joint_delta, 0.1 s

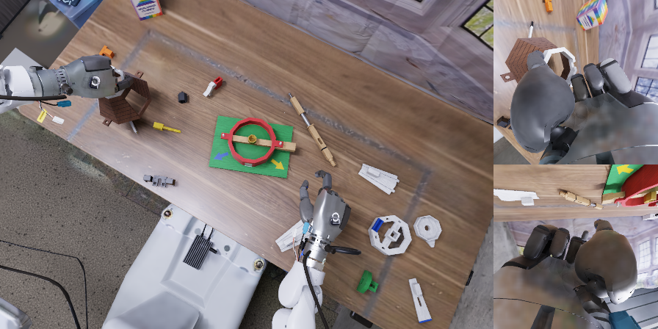R joints -79 -39 -9 -119 -32 -11 -14, 530 -213 142, 58 46 -67, -80 45 -39, 23, tips -35 -151 236, -34 -181 238, -13 -152 139, 9 -147 136, 26 -157 126. L joints 77 75 -25 -117 64 -43 -20, 494 376 215, 44 46 -77, 72 -69 0, 77, tips -44 116 242, -46 209 240, -12 143 142, 9 141 144, 23 151 131. Camera 318 -134 956, 20 11 -97, 48 -88 0

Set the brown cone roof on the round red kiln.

R500500500500500500500499t500500500i500500500 L431557573496485505544457i500500500
